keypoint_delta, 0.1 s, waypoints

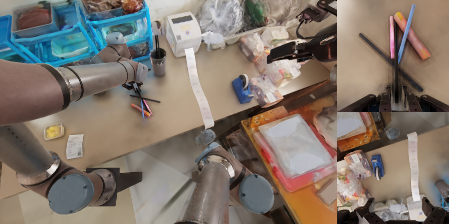R 341 323 303, -3 88 48, -100 -1 -4, 87. L -189 724 440, 12 97 -23, -88 0 -47, 22. Camera 746, 0 93 38, 100 0 0

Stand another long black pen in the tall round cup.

L500500500521499510482500489
